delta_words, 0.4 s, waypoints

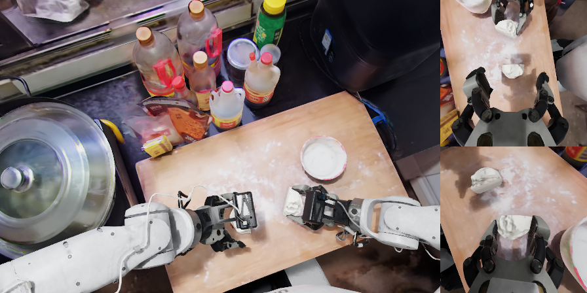R 186 836 57, -82 54 20, 24 0 97, 66. L 39 753 13, 67 74 12, 18 0 -98, 97. Camera 860, 0 97 24, 100 0 0

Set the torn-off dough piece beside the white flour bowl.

R right 0 tipaway 0 open 17 L right 0 tipaway 0 open 1
